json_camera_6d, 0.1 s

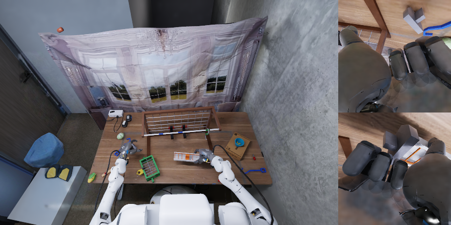R 210 364 1270, -31 69 66, -12 66 -74, 61, tips -58 -134 232, -57 -213 233, -17 -147 130, 6 -146 128, 25 -145 122. L -257 287 1357, 46 31 83, -56 -62 55, 80, tips -91 121 219, -92 217 217, -37 148 124, -17 150 124, 3 154 118. Camera 1346, -3 -63 -77
{"right": {"position": [0.210, 0.364, 1.270], "rotation": [0.943, 0.309, 0.123, -0.118, 0.658, -0.744], "gripper": 0.061, "thumb": [-0.058, -0.134, 0.232], "index": [-0.057, -0.213, 0.233], "middle": [-0.017, -0.147, 0.130], "ring": [0.006, -0.146, 0.128], "little": [0.025, -0.145, 0.122]}, "left": {"position": [-0.257, 0.287, 1.357], "rotation": [-0.689, 0.716, 0.116, -0.557, -0.624, 0.548], "gripper": 0.080, "thumb": [-0.091, 0.121, 0.219], "index": [-0.092, 0.217, 0.217], "middle": [-0.037, 0.148, 0.124], "ring": [-0.017, 0.150, 0.124], "little": [0.003, 0.154, 0.118]}}

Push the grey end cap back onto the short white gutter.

{"right": {"position": [0.216, 0.363, 1.268], "rotation": [0.938, 0.324, 0.124, -0.135, 0.670, -0.730], "gripper": 0.019, "thumb": [-0.058, -0.134, 0.232], "index": [-0.057, -0.213, 0.233], "middle": [-0.017, -0.147, 0.130], "ring": [0.006, -0.146, 0.128], "little": [0.025, -0.145, 0.122]}, "left": {"position": [-0.291, 0.283, 1.368], "rotation": [-0.646, 0.754, 0.119, -0.606, -0.601, 0.522], "gripper": 0.086, "thumb": [-0.091, 0.119, 0.218], "index": [-0.093, 0.219, 0.216], "middle": [-0.037, 0.148, 0.124], "ring": [-0.017, 0.150, 0.124], "little": [0.003, 0.154, 0.118]}}
